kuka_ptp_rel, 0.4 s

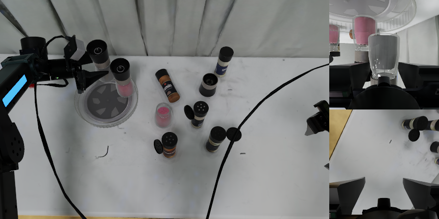R joints -11 84 72 -64 -6 48, 301 -290 248, 25 6 -97, 82 52 24, 68. L joints 12 162 129 -30 73 61, 585 201 107, 32 -91 -27, 94 34 -2, 51. Camera 149 1 719, 44 2 -90, 3 -100 -1

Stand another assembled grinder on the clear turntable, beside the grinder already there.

R: GRIP(68.7)
L: PTP_REL {A1 -0.10, A2 1.35, A3 0.08, A4 1.62, A5 -0.05, A6 -0.32}
L: GRIP(32.6)
